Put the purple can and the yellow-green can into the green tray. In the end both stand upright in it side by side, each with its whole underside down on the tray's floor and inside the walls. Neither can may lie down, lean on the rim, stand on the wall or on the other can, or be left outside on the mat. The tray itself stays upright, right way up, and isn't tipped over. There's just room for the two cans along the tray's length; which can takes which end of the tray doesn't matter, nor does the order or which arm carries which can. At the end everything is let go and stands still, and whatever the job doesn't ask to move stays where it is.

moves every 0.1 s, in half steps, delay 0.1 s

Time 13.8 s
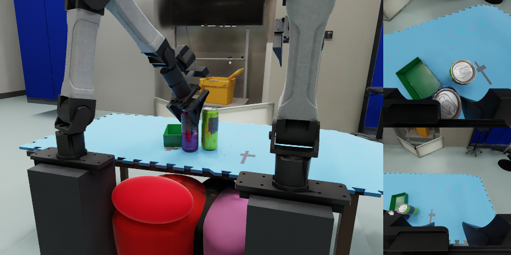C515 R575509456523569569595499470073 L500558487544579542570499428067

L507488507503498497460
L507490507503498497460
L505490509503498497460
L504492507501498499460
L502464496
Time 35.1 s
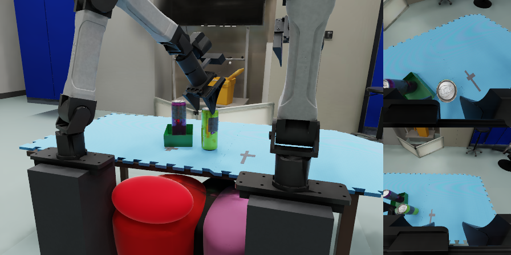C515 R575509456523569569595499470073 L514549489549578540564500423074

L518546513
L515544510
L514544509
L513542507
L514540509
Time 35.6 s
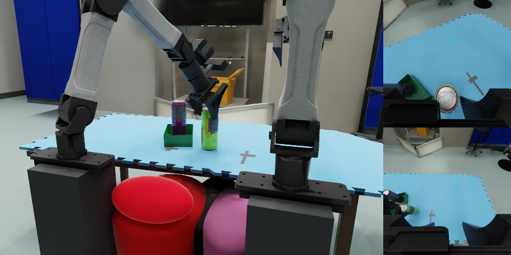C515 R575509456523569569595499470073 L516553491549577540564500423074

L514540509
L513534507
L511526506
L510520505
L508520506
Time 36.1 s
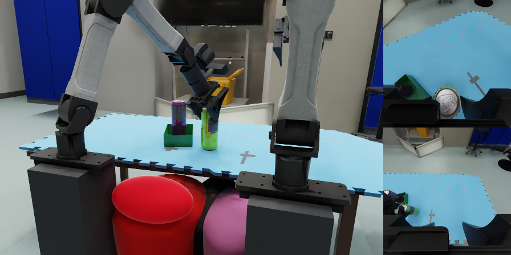C515 R575509456523569569595499470073 L517556491549577540563500423074

L508520506
L507520504
L507516504
L507506504
L508496506
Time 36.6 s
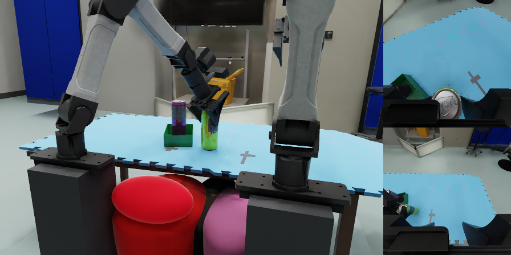C515 R575509456523569569595499470073 L517560491548579539563500423074

L504494504
hold
hold
hold
L499502499499500501460
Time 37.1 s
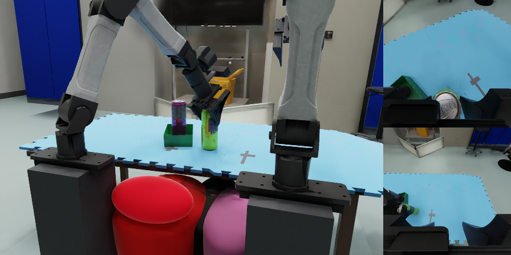C515 R575509456523569569595499470073 L518558492549578539564499423074

L499502499499500501460
L499502499499500501460
L499502499499500501460
L499502499499500501460
L499502499499500501460
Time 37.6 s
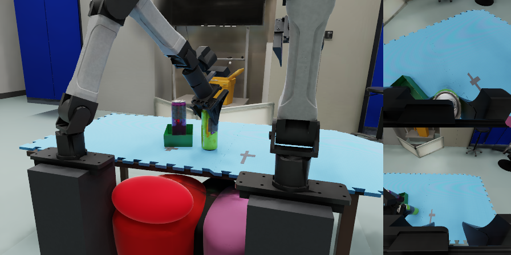C515 R575509456523569569595499470073 L518558492548578539564499423055

L499478499
L499454499
L499420499
L503386503
L506356506507498493490
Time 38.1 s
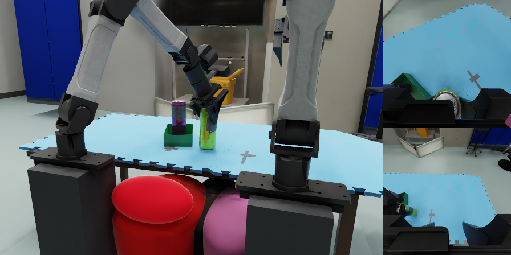C515 R575509456523569569595499470073 L517556491544582536564499423055

L504338504510496490490
L471354511510488490490
L440376518510482490490
L434408521512482492490
L420436532510476493490
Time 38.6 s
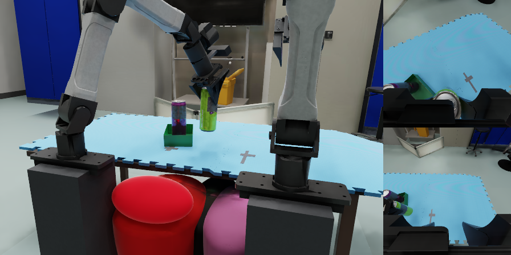C515 R575509456523569569595499470073 L515539492544581537566498425055

L408458540510472496490
L413470536509474497490
L418470542510472496490
L430464542513474493490
L438458542514476492490
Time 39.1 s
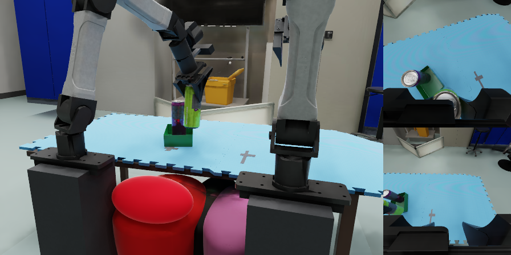C515 R575509456523569569595499470073 L502540497537583541576499435055

L455452534516482491490
L465452536519482491490
L469454535519482491490
L471454536519480491490
L472454540519480491490
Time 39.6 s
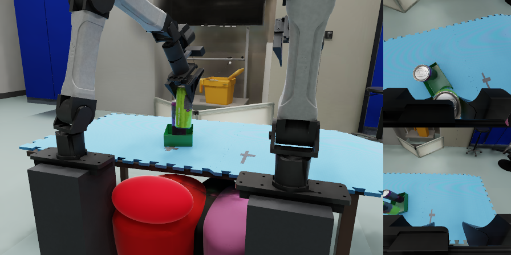C515 R575509456523569569595499470073 L495541501532584544582499443055

L475454540519482491490
L479456539519484491490
L482456539519482491490
L482458542519482491490
L485458542519482491490
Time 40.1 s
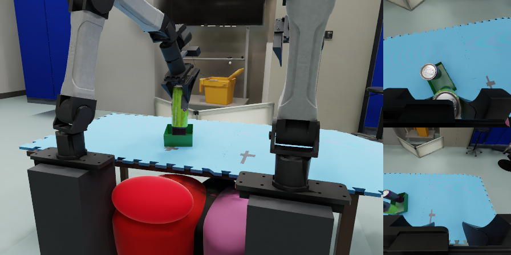C515 R575509456523569569595499470073 L492541503529584546586499448055

L488458539520486492490
L491458537520488492490
L493458534520492492490
L495458532517492492490
L495460532517492492490
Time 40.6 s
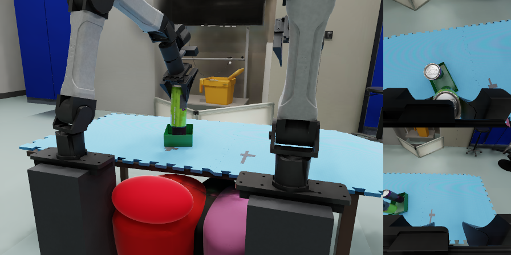C515 R575509456523569569595499470073 L491541504527584548588500452055

L495458532517492492490
L496460528517494492490
L499462523516496493490
L503466511511498495490
L504474504507500496490
L503486500
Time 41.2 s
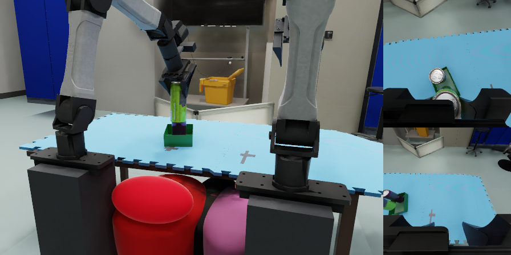C515 R575509456523569569595499470073 L490537508527579555589500455055

hold
L500504497
L500504497
L500504497
L501504499
L500504497
hold
L500504497
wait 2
L501522499
L501538499
L500566497
L499590496
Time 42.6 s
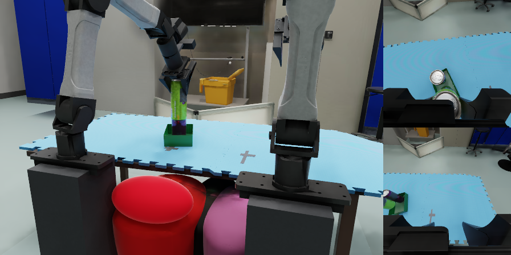C515 R575509456523569569595499470073 L490537509528578556589500455055

L497588494
L500582497
L504574504
L503572503
L501570499
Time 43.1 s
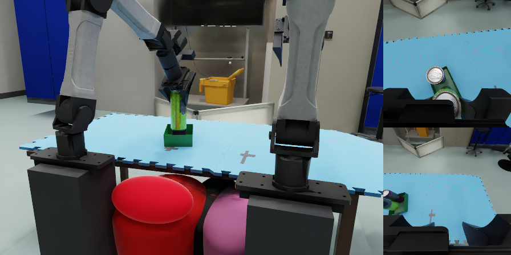C515 R575509456523569569595499470073 L490546509528577557589500455055

L499568496
L499564496
L497560494
L496560493
L496556490494502503490
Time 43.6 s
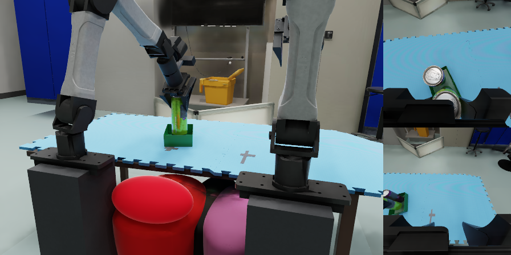C515 R575509456523569569595499470073 L491551509529577557589500455055

L496558490494502503490
L496558490493502504490
L496554490493502504490
L495550489493502504490
L495546489493502504490
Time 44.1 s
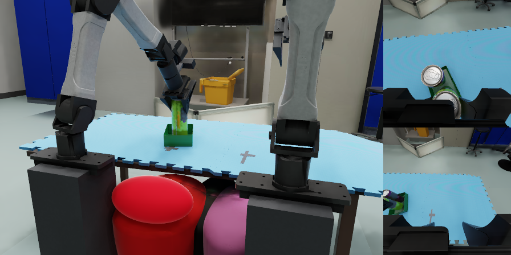C515 R575509456523569569595499470073 L491553509529576558589500455055

L495544489493502504490
L493544487493502504490
L493546487493502504490
L493540487493500504490
L496528490494502503490
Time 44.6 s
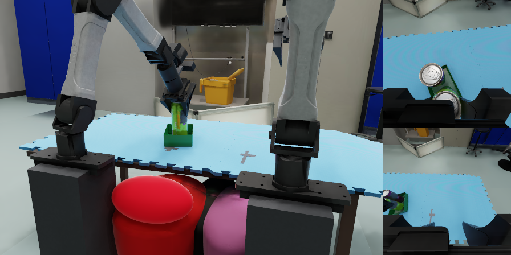C515 R575509456523569569595499470073 L490557508528578556589500455055

L500508497
L500506497
L500506497
L497504497
L497504497
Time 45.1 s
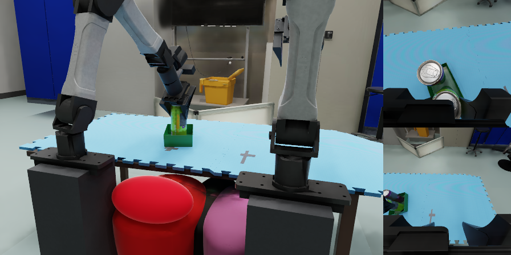C515 R575509456523569569595499470073 L490558508528578556589500455055

L497504497
L497504497
L497504497
L497504497
L497504497
L497504497
L497504497499500501520
L497504497499500501520
L497504497499500501519
L496504496
L494506494
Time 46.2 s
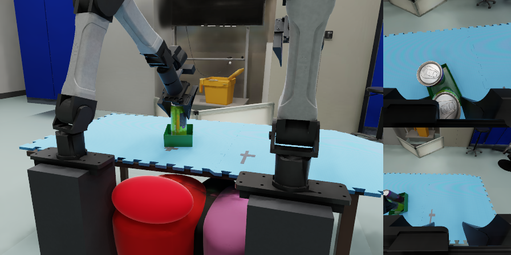C515 R575509456523569569595499470073 L490558509529577556589500455075

L494506494
L494506494
L492488486
L488472478
L480436461
L474398450
L476372446
L477370447
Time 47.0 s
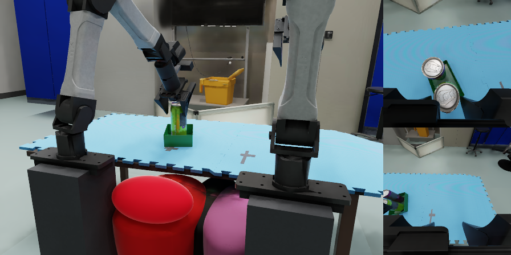C515 R575509456523569569595499470073 L487549504528578555589500455075

L481400454
L485422461
L492446474
L498456483
L505460490
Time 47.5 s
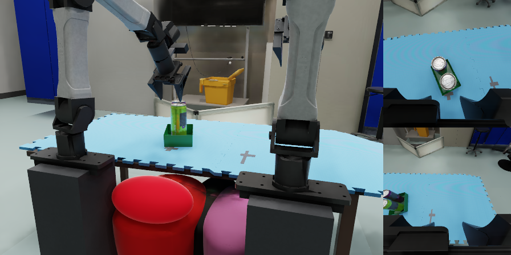C515 R575509456523569569595499470073 L483540498527580554589500455075

L507456496506498497500
L510454499507498496500
L511454500507498496500
L510458502509498495500
L504472502507498496500
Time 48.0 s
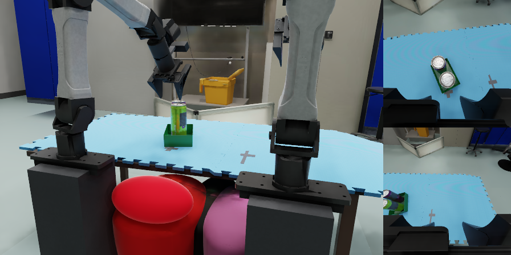C515 R575509456523569569595499470073 L484536497528579554589500454075

L499490501
L497504500
L500508500
L500508500
L500508500
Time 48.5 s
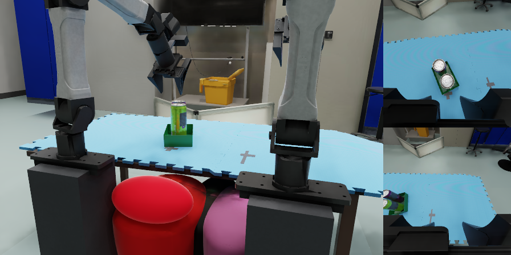C515 R575509456523569569595499470073 L484534498528578556589500455075

L501506499
L500506500
L500506500
L500506500
L500506500
L500506500
L500506500
L500506500
L500506500
L500506500
L500504500
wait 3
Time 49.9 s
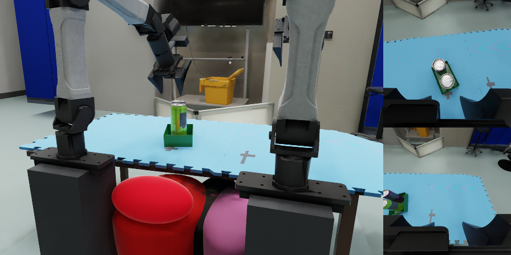C515 R575509456523569569595499470073 L484534498528578556589500455075

hold
hold
hold
hold
hold
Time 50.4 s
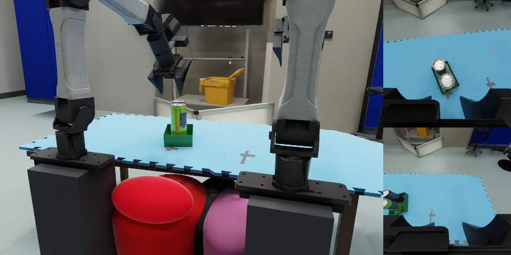C515 R575509456523569569595499470073 L484534498528578556589500455075

done
